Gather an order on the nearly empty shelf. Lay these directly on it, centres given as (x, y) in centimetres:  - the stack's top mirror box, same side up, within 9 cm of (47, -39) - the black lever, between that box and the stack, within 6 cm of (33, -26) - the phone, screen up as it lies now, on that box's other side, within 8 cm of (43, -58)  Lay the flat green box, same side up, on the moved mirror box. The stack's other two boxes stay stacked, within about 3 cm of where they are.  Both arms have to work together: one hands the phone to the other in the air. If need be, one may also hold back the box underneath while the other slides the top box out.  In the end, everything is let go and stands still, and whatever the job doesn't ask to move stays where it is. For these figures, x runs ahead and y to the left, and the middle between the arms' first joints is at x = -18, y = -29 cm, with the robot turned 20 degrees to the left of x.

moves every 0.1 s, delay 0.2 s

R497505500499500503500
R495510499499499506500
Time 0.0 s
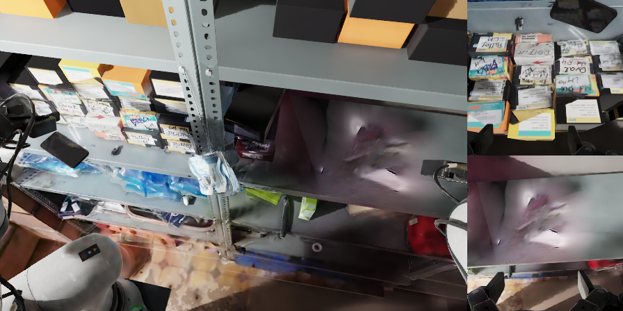C559 R605631322511587547598500479089e563586176 L389635366516558580402498521089e455579224

R489520499498498512500
R484527499497497516500
R481531501497497518500
R482530503497497519500
R482528506498497519500
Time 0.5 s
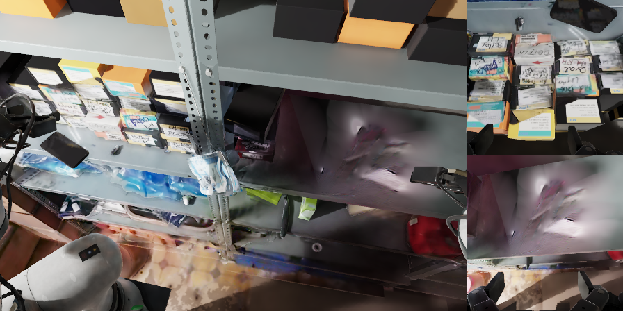C559 R598642321490590543596520481089e569584178 L389635366516558580402498521089e455579224

R482526510498498520500
R481522516499499520500
R482520520499498520500
R482515526500499519500
R482513529501500519500
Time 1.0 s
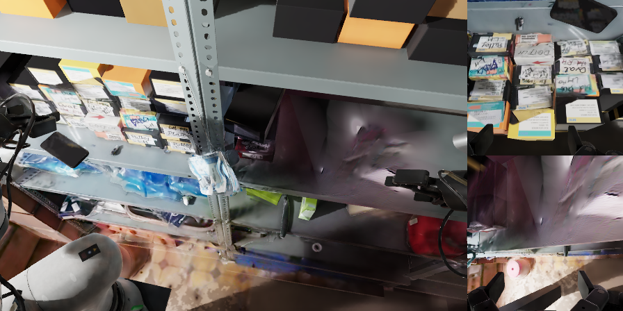C559 R588655326458582539584552482089e583576187 L389635366516558580402498521089e455579224

R482510532503501519500
R483509532504502519500
R490504521503501512500
R488504521504502511500
R486503525505504514500
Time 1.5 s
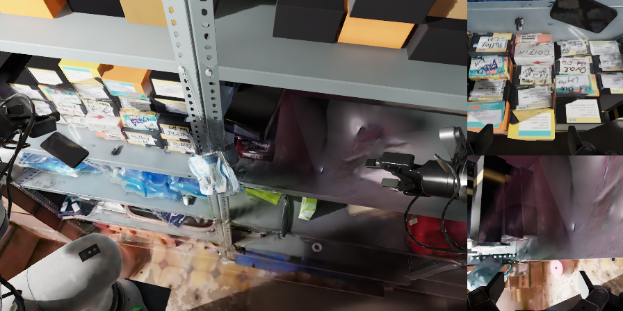C559 R579661340435563543563576483089e602571203 L389635366516558580402498521089e455579224

R488505521505503511500
R488506523505503510500
R486501526506505513500e529508525
R489503521506504511500e525508522
R488505524505504509500
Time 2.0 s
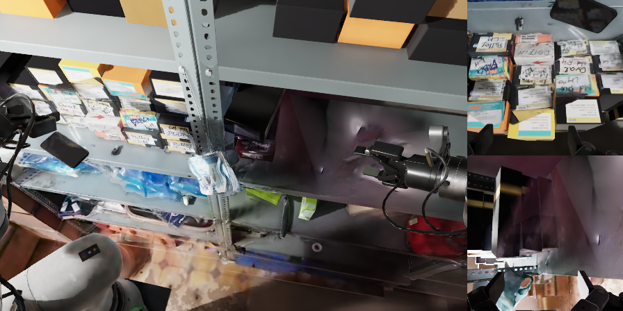C559 R573661351427544552544589487089e615573214 L389635366516558580402498521089e455579224

R488499528506506511500
R488502526506505511500
R487504527505505509500
R491498532506506509500
R488501535507506510500
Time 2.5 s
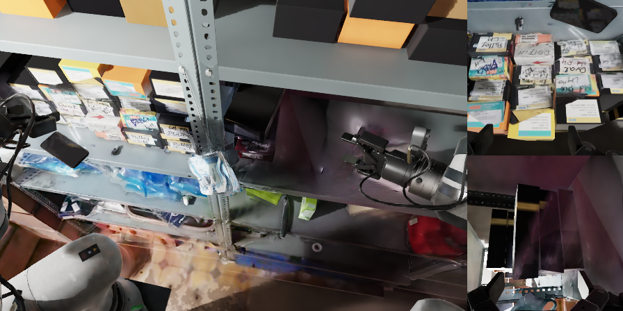C559 R566662363425526561527596492089e632584227 L389635366516558580402498521089e455579224

R486506535505505508500
R491502536504506507500
R491500537504506507500
R491501525503504505500
R492503525502504504500e510530526
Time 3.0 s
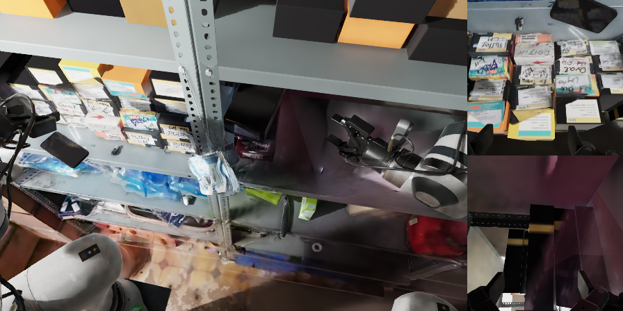C559 R560662380429509570512599499089e646602242 L389635366516558580402498521089e455579224

R492499528501505504500
R489500537501506505500
R488504528501504503500
R491501524500504501500
R496496520500505502500
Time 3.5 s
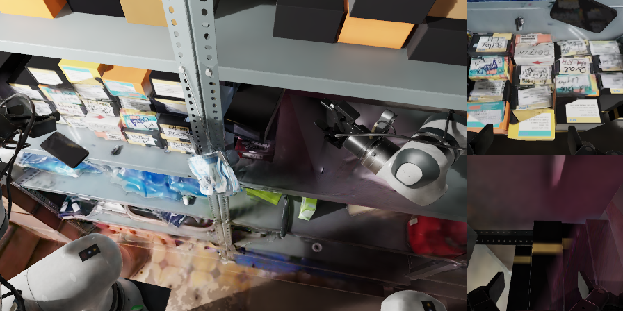C559 R554664394433502575504600501089e649614256 L389635366516558580402498521089e455579224

R494497521499505502500
R491501519499503501500
R494501515500502501500
R499499511
R498500508500502501500
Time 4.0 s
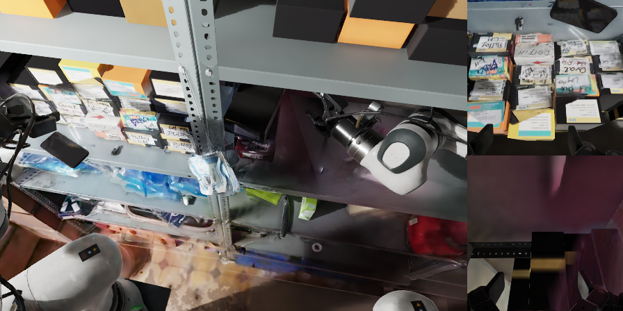C559 R551663403438501579501600500089e646615266 L389635366516558580402498521089e455579224

R497500508
R496500509500502500500
R497500509
R498499508499502500500
R498499506
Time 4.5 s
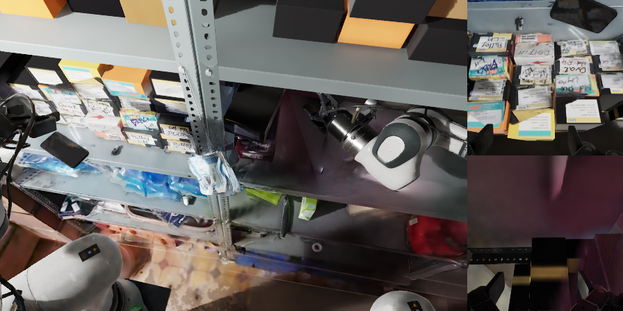C559 R550663407440500580500600500089e644614270 L389635366516558580402498521089e455579224

R499500503
hold
hold
hold
hold
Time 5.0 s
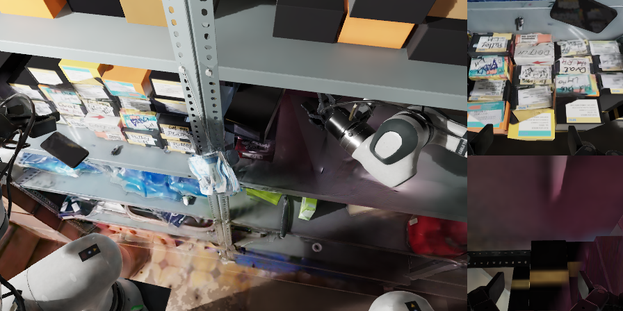C559 R549663408441501581500600499089e643614273 L389635366516558580402498521089e455579224

hold
R495504509
R489508517
R480510528
R476508531
R486504522
R491502517
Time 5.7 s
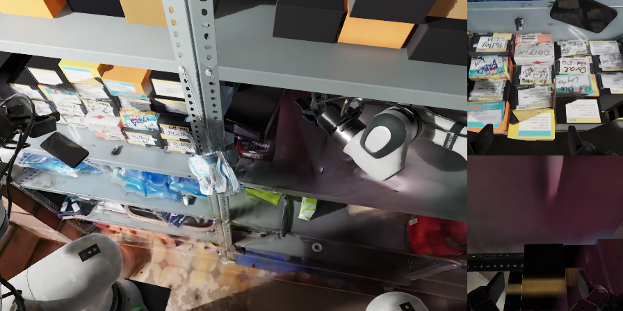C559 R543665417441501581500600499089e639615280 L389635366516558580402498521089e455579224

R493501516
R491501515
R489502511
R497502504500500500460
R503501501500501500460
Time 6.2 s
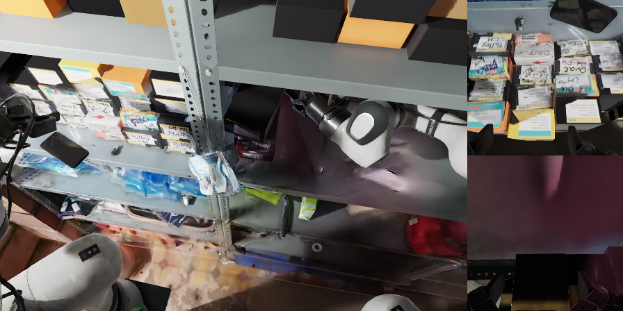C559 R537665424441501580500600499089e634616288 L389635366516558580402498521089e455579224

R501501500500500500460
R499500500500500501460
R499502499500500500460
R499502499500500500460
R501501497500497500460
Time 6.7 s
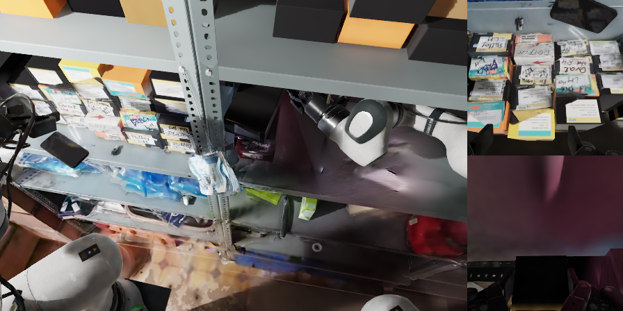C559 R538665425441500581500600500066e633617288 L389635366516558580402498521089e455579224

R502499496500494500490
R507499490500491500490
R512499487500489500490
R509501489500492500490
R505502493499496500490
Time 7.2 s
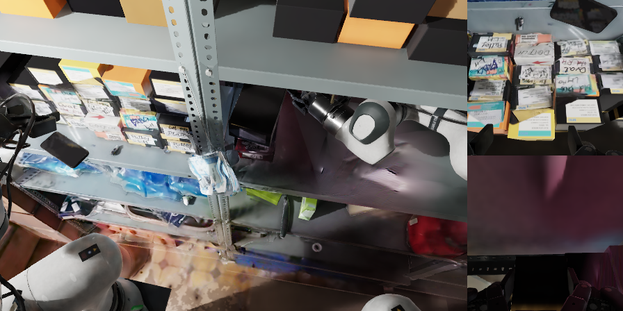C559 R540665422433500574500600500066e636619287 L389635366516558580402498521089e455579224

R499502498499499500523
R498502499500499500523
R499502498500499500523
R500500499500500500516
R505497496500500500507
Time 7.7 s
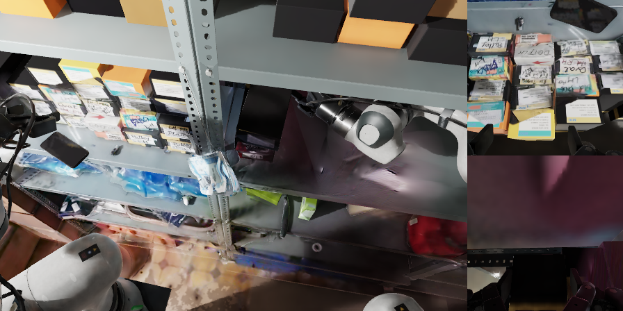C559 R541666420430500572500600499082e638620283 L389635366516558580402498521089e455579224

R509497491
R516498479501499501500
R519499471502499502500
R513499477502499502500
R505499475502499502500
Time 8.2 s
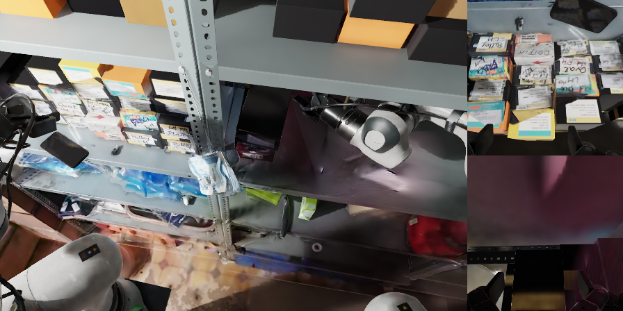C559 R546666414430499571499600500089e641620278 L389635366516558580402498521089e455579224

R497500472
R499501468502499501500
R504498467
R498497466501500501500
R491498464
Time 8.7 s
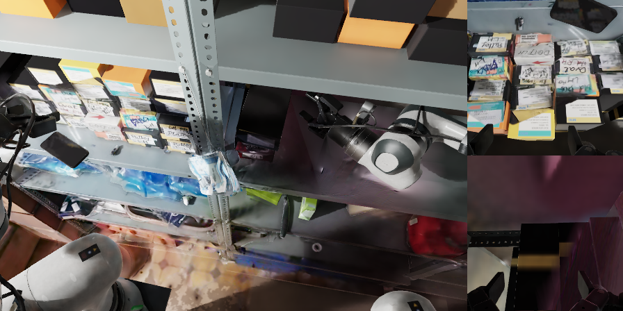C559 R548667400429496571497600503089e647620266 L389635366516558580402498521089e455579224

R494497466
R497498466500500500500
R495497465
R495497465499499499500
R495497465
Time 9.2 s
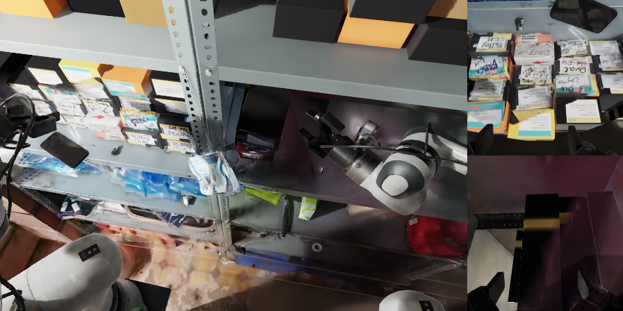C559 R544667382428496569497600502089e651619254 L389635366516558580402498521089e455579224

R494498466499500499500
R495498470
R496498476500501499500
R496498481
R497498484
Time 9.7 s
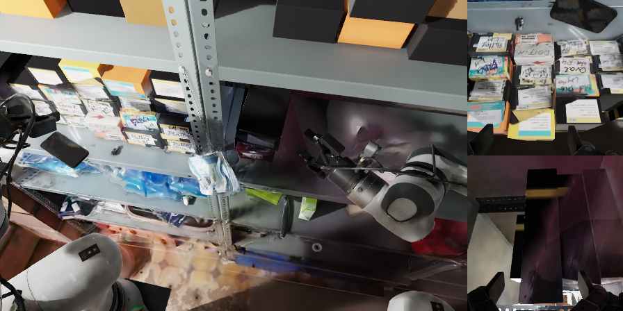C559 R541666366428498569498600501089e651616242 L389635366516558580402498521089e455579224

R498498488499500500500
R500498491
R499498493
R498499493
R499499493
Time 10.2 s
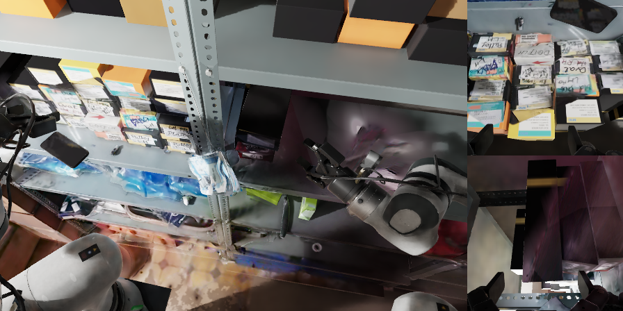C559 R540666360428500569499600500089e651615237 L389635366516558580402498521089e455579224

R499499493
R500498493500501499500
R500499496
hold
hold
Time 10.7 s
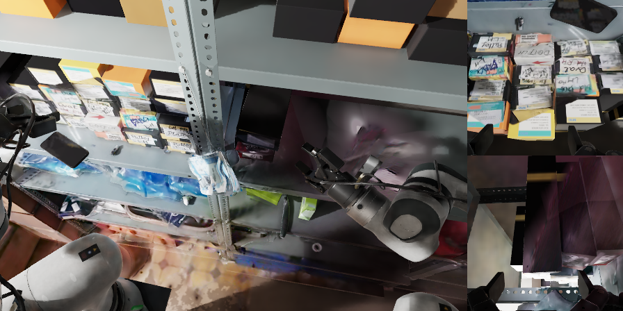C559 R539666356428501570500600499089e651614235 L389635366516558580402498521089e455579224

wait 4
R491500504
R482500507
R470502512
R466503516
R474503514
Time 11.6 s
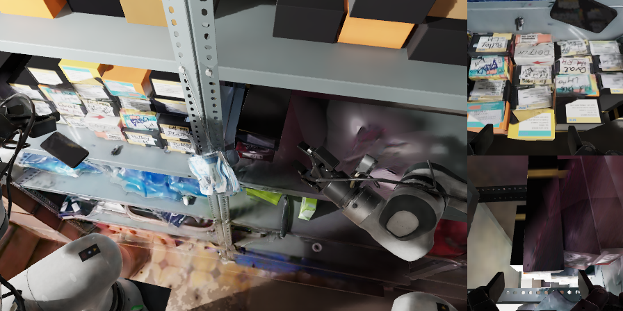C559 R533665358428500570499600499089e650611241 L389635366516558580402498521089e455579224

R481503514
R488501514
R492501511
R492501506
R497501505
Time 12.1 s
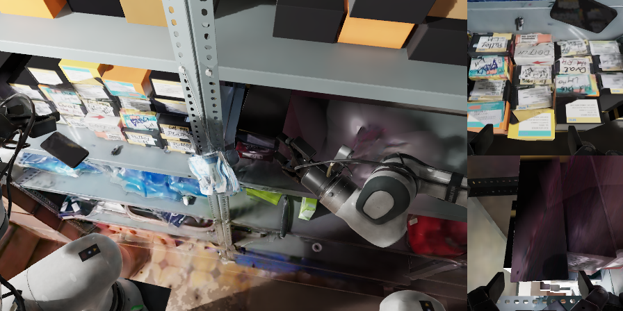C559 R523666365428500569500600499089e646608257 L389635366516558580402498521089e455579224

R499501503500500500460
R498501501500500500460
R499501500500500500460
R500501500500500500460
R501503500500500499460
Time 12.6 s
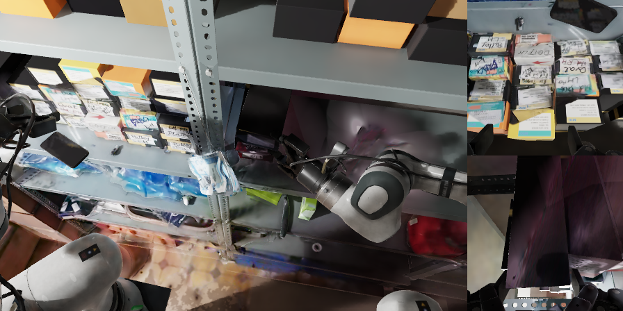C559 R522665367428500570499600500067e645607260 L389635366516558580402498521089e455579224

R501503500500500499460
R502497498500500499460
R503490497
R504484495
R504480495
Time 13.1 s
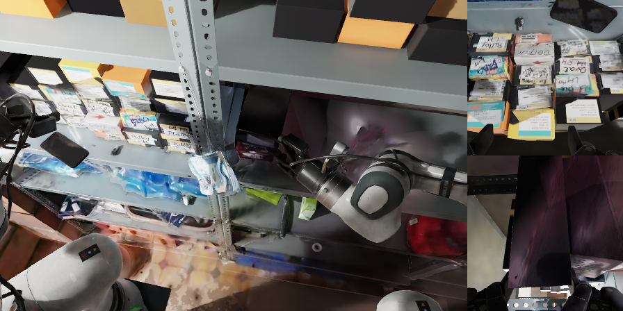C559 R522665366428501569501600499067e645607259 L389635366516558580402498521089e455579224

R501485496
R500492499
R498496500
R498496500
R498495500
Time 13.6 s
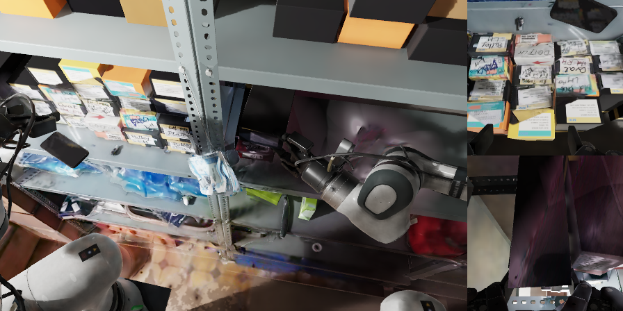C559 R523661365428501570501600499067e645605255 L389635366516558580402498521089e455579224

R498495501
R499496500
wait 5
R506499497501500501490 L496502502498500498500
R513498493503500502490 L493504504497501496500
R525498487505500503490 L485508507494502491500
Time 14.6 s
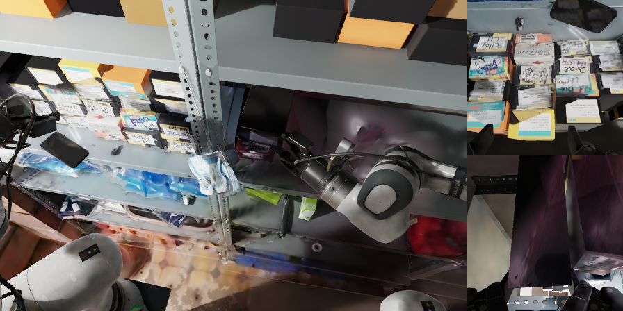C559 R523660365428500570500600500067e646607252 L389635366517558580402499521089e453577227

R533501483506500503490 L481510508492502489500
R526501485504500502490 L483508506493502491500
R524504486503500502490e506517466 L486508505494502491500
R523508486503500501490 L486512503494501489500
R528510487503500501490 L483515503494501489500
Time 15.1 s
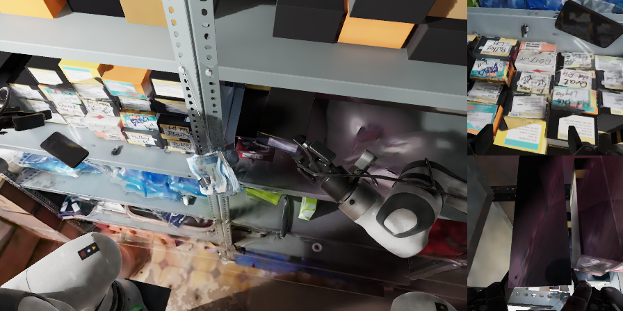C559 R536660358429492570496600507067e651615236 L382639369529562573404517523089e443566240

R531511486503501501490 L483514505494501489460
R528512485 L486514502494501489460
R526513486 L485516501494502489460
R527515486 L485517501494501489469
R528515486 L485517502494501488480
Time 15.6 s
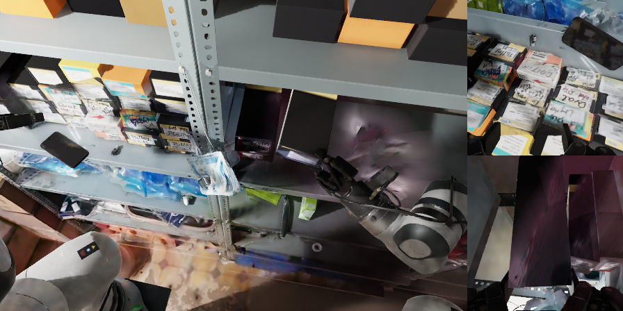C559 R551666352430489570496599511067e649616220 L374648370543563565410539521065e429559254

R528515487499500499490 L487517500494501489490
R528515487 L486517500494501489500
R528515486499499499490 L486518500494501488500
R528514486499498500490 L486517500495501488500
R530513487498498499490 L485519499495501489500
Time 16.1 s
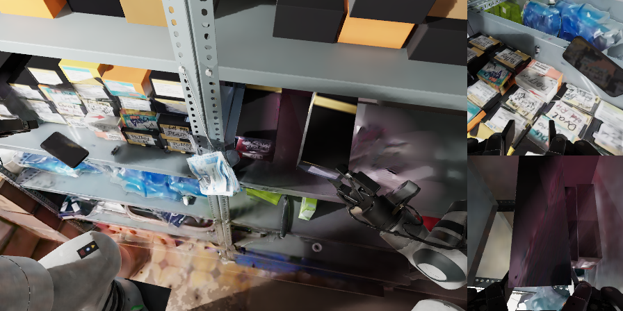C559 R565673345429491570497600509067e643607211 L367657370556559558421559516044e414558269

R529513486498498499490 L486518500494500489500
R529513487498498499490 L487517499494500488500
R530513487498498500490 L486518499495501488500
R531514488498497499490 L486519499495501488500
R530514489498497499490 L487519500495500488500
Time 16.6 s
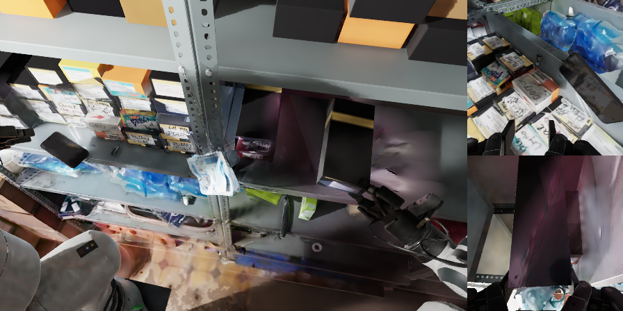C559 R580680338427495568498600505067e638599209 L360667369568551552435576510044e399562284

R530515491498497500490 L486519500495500488500
R529517492498497500490 L485520498495500487500
R526516493498497499490 L486518499495500489500
R523516495498497500490e508511502 L485520499495500487500
R517517496498497500490e509514502 L486519499495500487500
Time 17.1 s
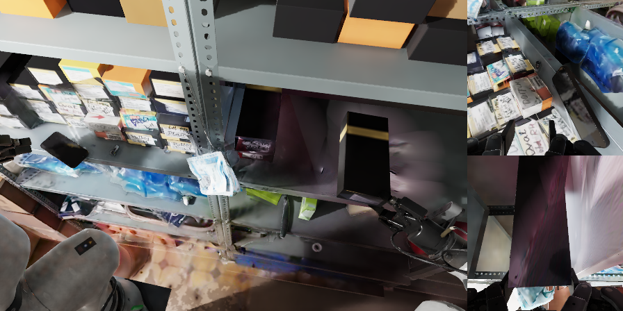C559 R596687333424499565500600502067e638598210 L354678368578540548454589502044e383573296

R514516498 L486518499496501489500
R508512499 L489515500497501491500
R503508500 L492509501497500492500
R501507500 L492510499497500493500
R502507500 L493510499498500494500
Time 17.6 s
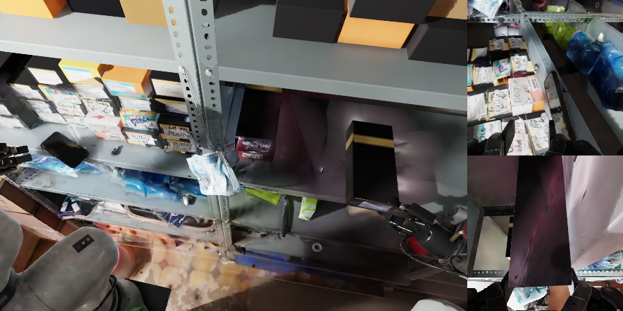C559 R601693332423500563500600500067e641602211 L348687367585528545471596495044e371585303

R502506500 L495506501498500496500
R502505501 L496504501499500497500
R501504501 L496504500499500497500
R500505500 L496505500499500496500
R501504500 L496507500498500496500
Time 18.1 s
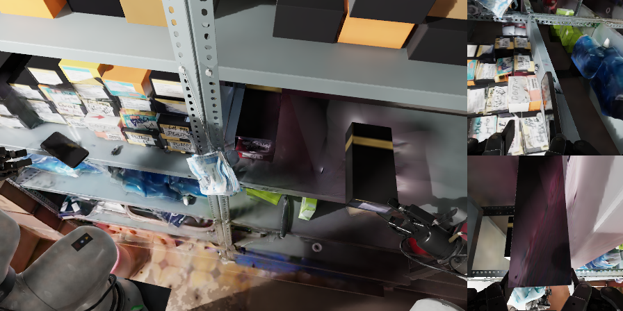C559 R601695332423500563500600500067e642604211 L346690367587523544478597492044e365591304

R501504500 L496505500499500497500
R501503501 L497502501
R500503501
R501502501
R501502501
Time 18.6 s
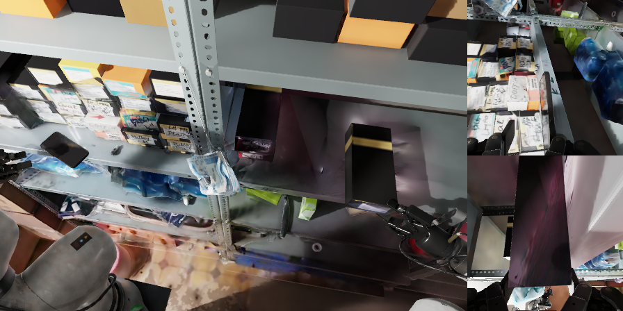C559 R601696332423500563499600500067e642604212 L345692366588521544482598490044e363595305

R501502500
R501502500
R501502500
R501502500
R500502500
R500502500499500499522 L507506503502500496500
R500502500499500499522 L513513507503500493500
R500502500499500499522 L521521510505500490500
R499499499500499500516 L523522512506500489500
R500499498500499501506 L519516510505500491500
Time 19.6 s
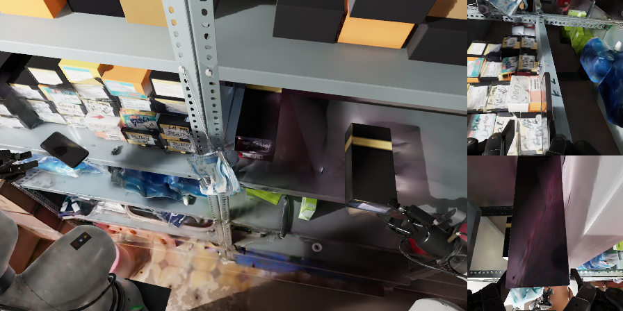C559 R601697332423501564500600500083e643604212 L350697369589511544491599494044e361600306

R505500495499501500500 L517511509503500495500
R510500492499503499500 L518504509502500498500
R519498483498506497460 L516500508
R524497477497508497460 L511502505
R511495478496510496460 L504500501500500500460
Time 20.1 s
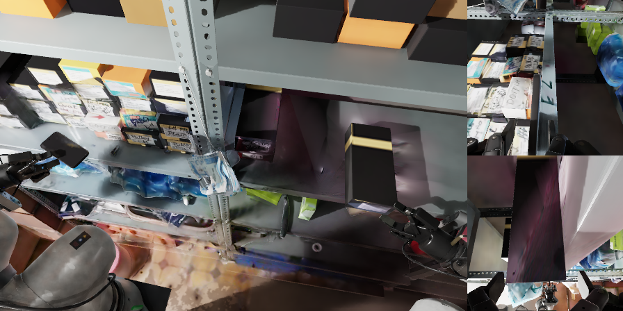C559 R605697329425503566502600498086e640601210 L360703374589499545501600500044e358607309

R493494485496509496460 L501499500500500500460
R472495495495509496460e475480483 L501500500500500500460
R466495500496508497470e477485484 L501500499500500500469
R472495502498507498479 L501500499500500500479
R476496506498506497490 L501500499500500500489
